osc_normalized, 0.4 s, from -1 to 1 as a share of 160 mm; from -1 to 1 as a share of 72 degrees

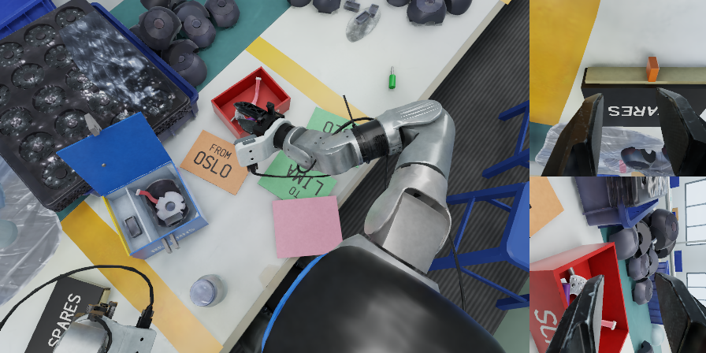R 327 -225 96, 94 -4 -33, 30 -26 92, 34. L 299 222 70, 32 10 -94, -32 95 -1, 34. Camera 102 10 690, 18 -25 -95, -82 -57 0

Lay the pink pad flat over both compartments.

[-0.315, -0.137, -0.048, -0.160, -0.136, 0.060, 0.16, 0.000, 0.000, 0.000, 0.000, 0.000, 0.000, 0.17]
